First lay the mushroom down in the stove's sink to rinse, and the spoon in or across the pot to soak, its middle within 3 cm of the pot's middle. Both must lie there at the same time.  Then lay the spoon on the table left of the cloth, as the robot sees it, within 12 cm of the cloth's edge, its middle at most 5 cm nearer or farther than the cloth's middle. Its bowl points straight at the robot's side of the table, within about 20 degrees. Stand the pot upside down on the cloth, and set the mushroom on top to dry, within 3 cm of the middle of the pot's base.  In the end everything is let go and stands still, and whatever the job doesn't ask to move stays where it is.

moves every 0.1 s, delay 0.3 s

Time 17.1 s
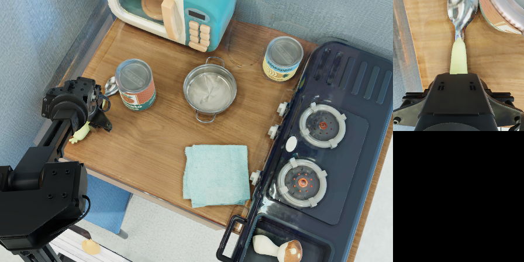C571 R451688324483598510413481546021

R497456500
R497450505503498500490
R497468504503498500490
R498487503503499500490
R498496500
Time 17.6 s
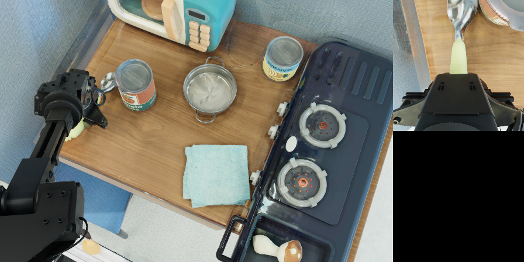C571 R451678323483598506413482547021

R498496500
R498497501
R498497500
R498497500
R498497500
R498496500
R498497500
R498497500
R498497500
R498496501
R499475500501491500490
R500454499500483500490
R513455500503483499490
R525469497504486499490
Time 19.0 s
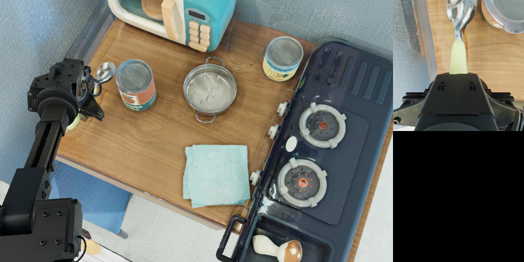C571 R451673323482598506412481545021

R530479494501489500490
R534485494502490500490
R537491494502489499490
R538495492501489499490
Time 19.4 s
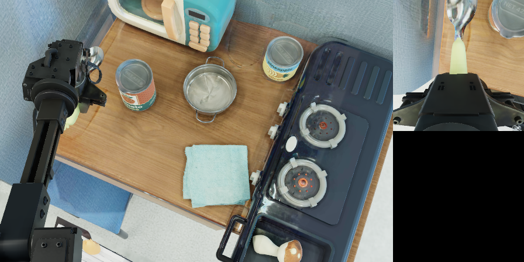C571 R455659321481598502404481521021

R537496492501490500490
R538496493501490500490
R538497493500489500490
R524497495500495500490
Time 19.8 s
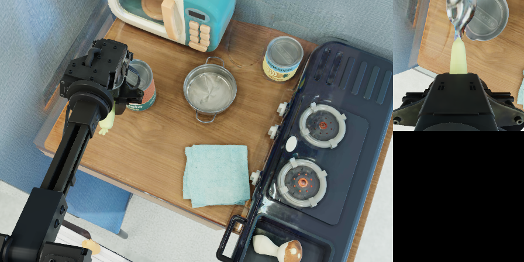C571 R469657318480598499402480502021

R524500496499495499490
R531502496499489499490
R537504496500489499490
R537509501500489500490
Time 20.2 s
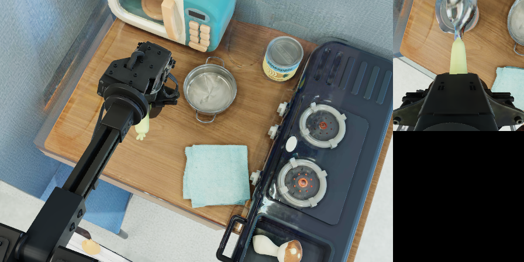C571 R481656316480598499403480489021

R534513506499489500490
R532516508498489500490
R527519512499488500490
R523522517499488500490
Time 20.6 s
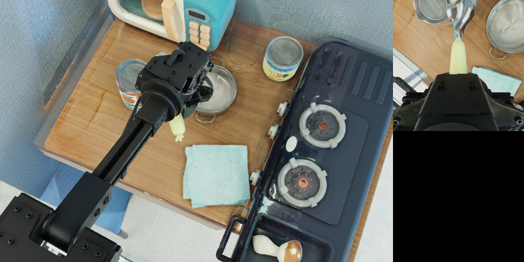C571 R494659317481598496406481472021

R520523518499488499490
R519524518499488499490
R516520517499489500490
R514517514499491500490
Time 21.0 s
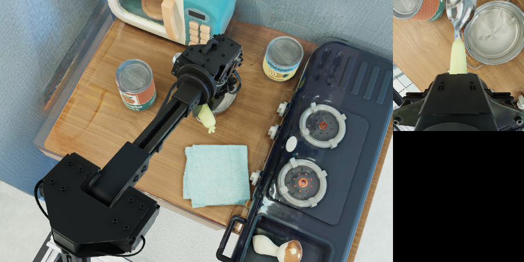C571 R504667322482598492413480456021

R511514511500493500490
R508509507500495500490
R505508503499497499490
R502507501
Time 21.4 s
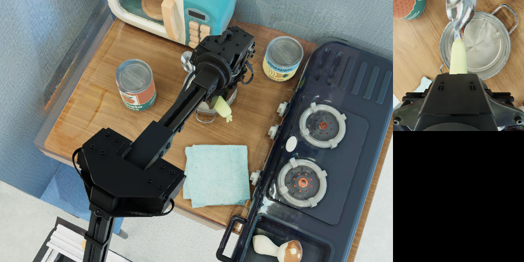C571 R510675329484598489420480444021

R501507501
R501506500
R501503501
R500504500
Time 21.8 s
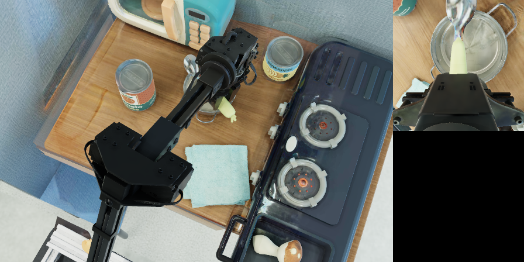C571 R511679330483598487421479442021

R500505501
R501504501
R500503501
R500503501
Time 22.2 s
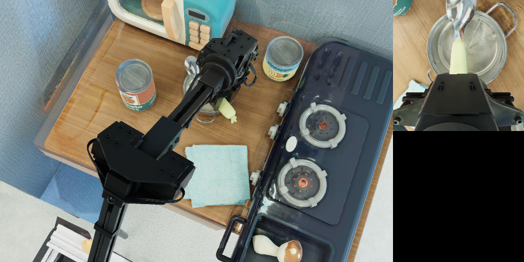C571 R511681330484598488421480442021

R500503501500499500520
R500502500500499500520
R500502500500499500514
R499503500
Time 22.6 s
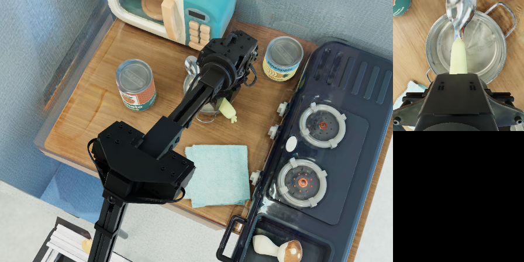C571 R511681330484598488421480442023

R499503500
R500503500
R500503499
R500503499
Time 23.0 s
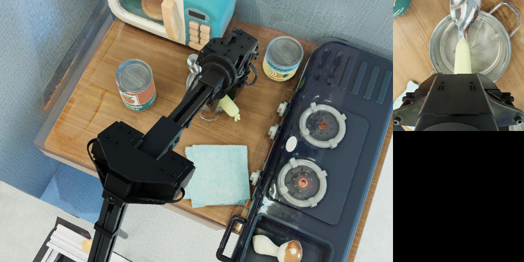C571 R512680331484598489421481441039

R499503500
R499503500
R500503500
R500503500
R500503500
R500503499
R500503499
R499503500
R499503500
R500503500
R500503500
R500503499
R498490503503499495500
R495477506507499490500
R493467507508499488500
R494460509509500488500
R494472508507499492500
R495487504503499497500
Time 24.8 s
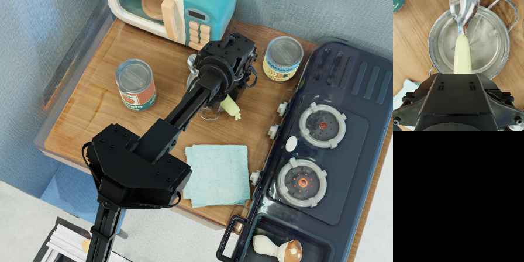C571 R513679330491599492420488442039

R497495501
R499495501
R499495501
R498496501
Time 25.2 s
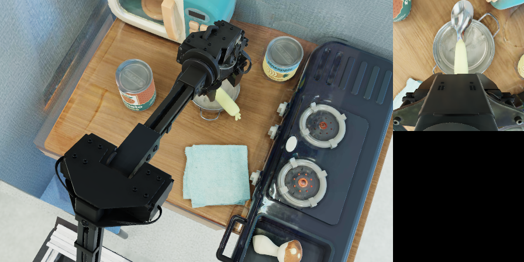C571 R511671332500600499419499441039

R498496501
R499495501
R498496501
R498495501
R499495501
R499495501
R498496501
R497506502501499499500
R496517502501497499500
R495522502500496499500
R494525503499497500500
R495518502
R496511501
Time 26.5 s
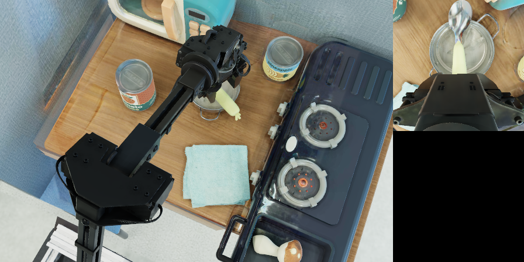C571 R511675333501600502420502440039

R497505502
R497502502
R497502501500499500468
R497502501500498500468
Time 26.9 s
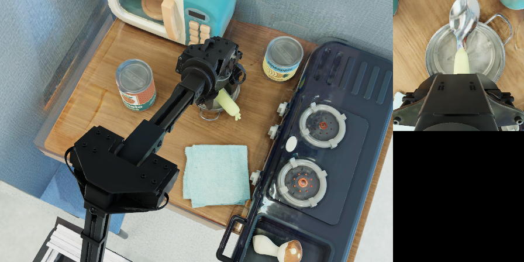C571 R511682333501600501420501439040

R497502501500499500481
R497500501500499500487
R497500501500499500487
R497501500499499500487
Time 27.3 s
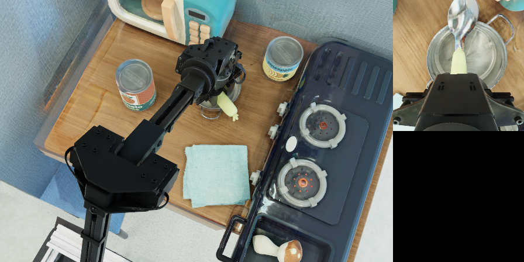C571 R511682334501600501421502439021

R497487501
R497473501
R498465501
R498460503
R499470504503499498490
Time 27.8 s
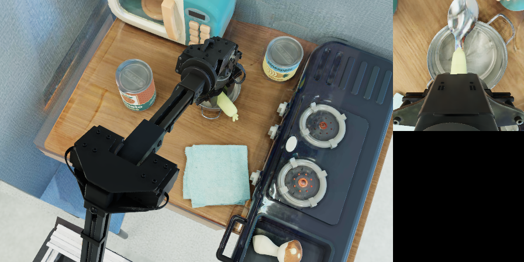C571 R510682333500600499421500439021

R499485503502499498490
R499493502
R499494502
R498494502
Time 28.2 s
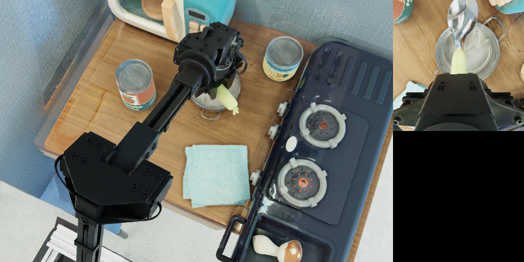C571 R510673333500600499421499439021

R498493502
R499494501
R498494502
R498494501
R499494501
R498494502
R498493502
R499494501
R498494501
R496487500501491500490
R493479499501483499490
R492474498501482499490
R491473498501482499490
R489476497501481499490
R488477496502481499490
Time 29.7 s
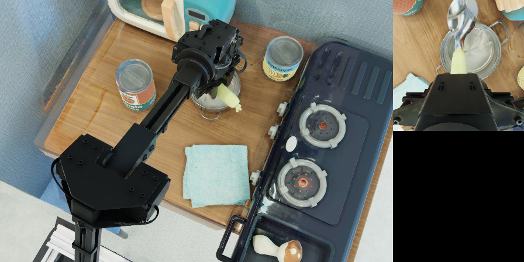C571 R509669332499600499431499428021

R485480494501481499490
R482483492501481499490
R481485491501481499490
R480487492501481499490
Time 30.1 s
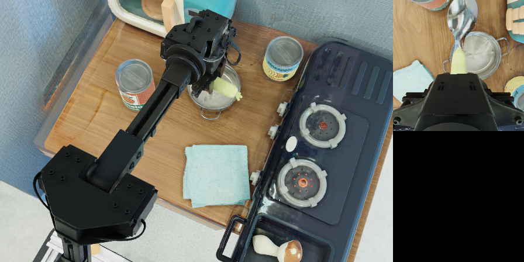C571 R506662331500600500453500412021

R481489491501481499490
R480491491501480499490
R480492491501480499490
R480493492502481499490
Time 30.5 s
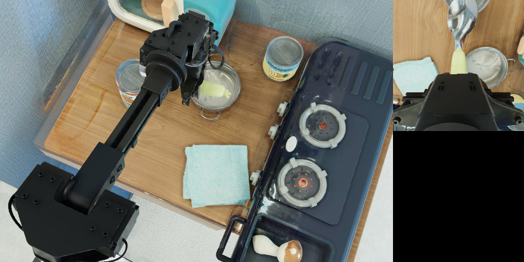C571 R500659327499600499479499402021

R480495492502481499490
R481496491501481499490
R482499492501481499490
R482501492502481499490
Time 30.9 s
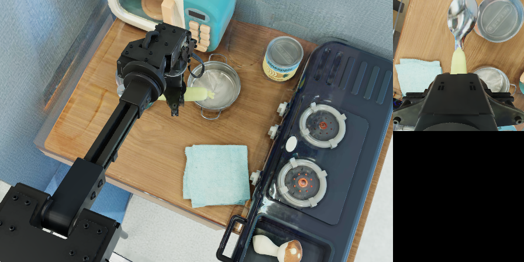C571 R492658322499600498506498400021

R483504492502480499490
R485506493502480499490
R488509495501481499490
R490510496501481499490
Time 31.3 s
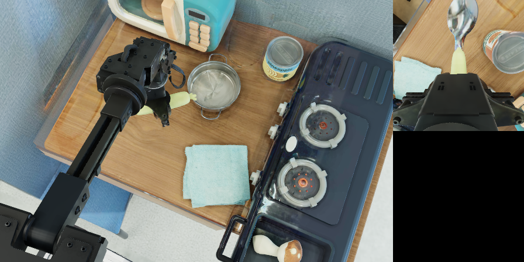C571 R486661319499600498533499406021

R492512496501481500490
R494514497501481500490
R494515498501481500490
R494516498500481500490
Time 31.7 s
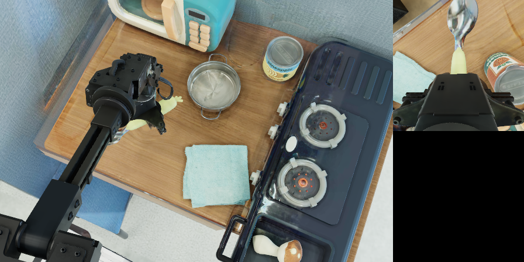C571 R482666316499600499558500419021

R494517498500482500490
R495517499500482499490
R496520499500487499490
R496522499500493500490
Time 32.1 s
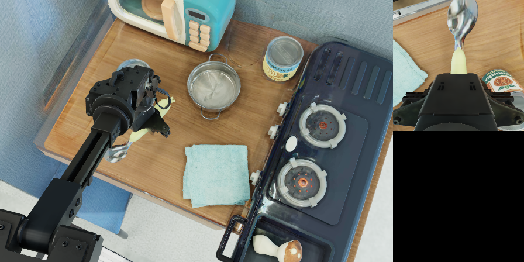C571 R481672316499600500578501438021

R497519499499495500490
R497515499499496500490
R497511501
R498509500
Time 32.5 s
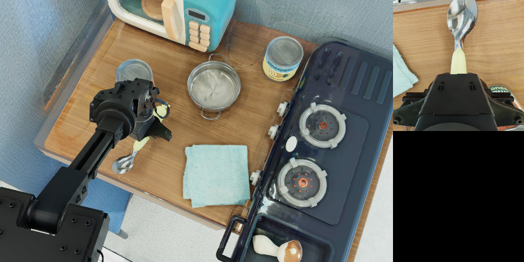C571 R481681315499600500587501450021

R498507501
R498506501
R497503500
R497503500
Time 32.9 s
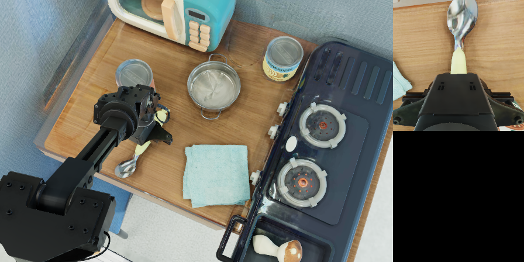C571 R480686315499600500588500452021

R498504501
R498503501
R498501501
R498502501
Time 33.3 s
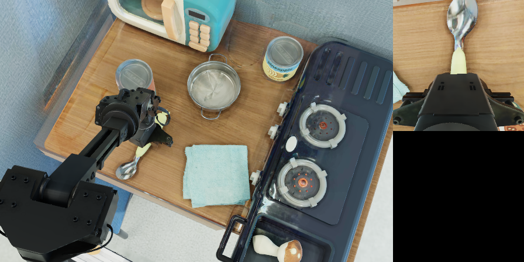C571 R480689315499600500588500452021

R498501501501499500514
R498501501501499500513
R498500501500499500510
R498500500
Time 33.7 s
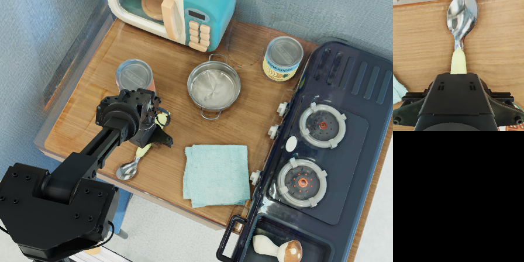C571 R481689315499600500588500452023

R498501499
R497501500
R498500500
R498501499
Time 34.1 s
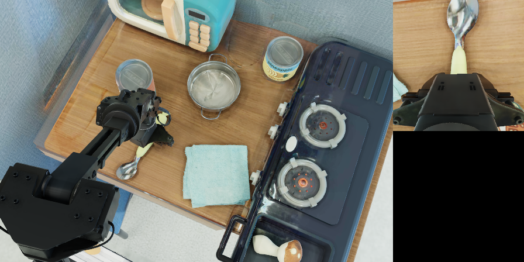C571 R481689316500600501588500453033

R497501499
R497500500
R497500500
R497500500
R497501499
R498500500
R497500500
R497501499
R497500500
R497500500
R497501499
R499479500
R500457501
R501460504499508500500
R503470508500515500500
R504480504497517501500
R505481504496517501500
R505481504496518501500
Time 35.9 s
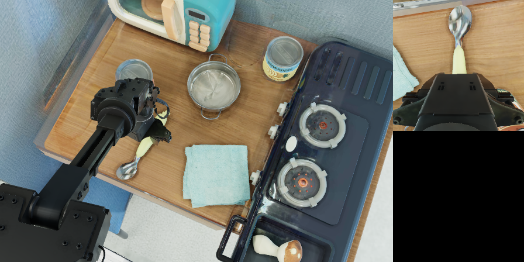C571 R480680315499600496585499447034

R506481504497518501500
R507482504497518502500
R508483504496519502500
R509485505495519502500
